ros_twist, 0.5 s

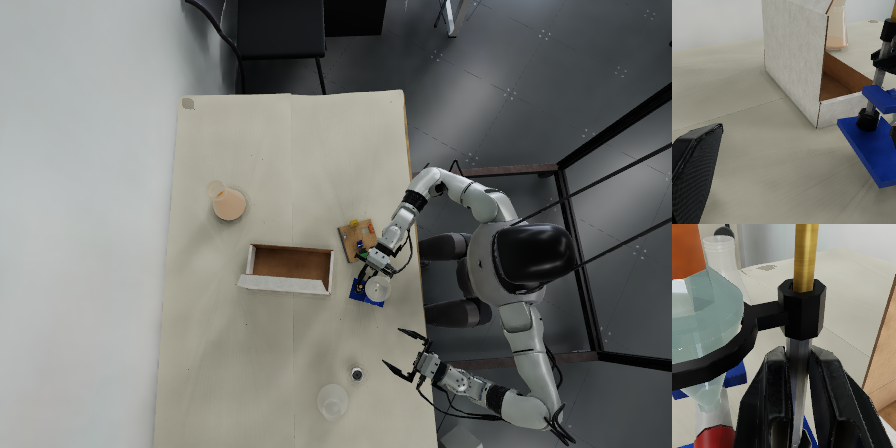R 345 14 150, 62 78 -13, 78 -62 0, 10. L 278 171 166, 81 -58 -11, -58 -81 0, 82. Camera 417 89 1143, -2 -25 -97, -100 10 0

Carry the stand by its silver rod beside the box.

right_twist: {linear: {x: 0.016, y: 0.092, z: -0.028}, angular: {x: -0.01, y: 0.02, z: 0.34}}
right_gripper: {position: 0.000}
left_twist: {linear: {x: -0.010, y: -0.021, z: 0.062}, angular: {x: -0.05, y: -0.06, z: -0.23}}
left_gripper: {position: 0.083}
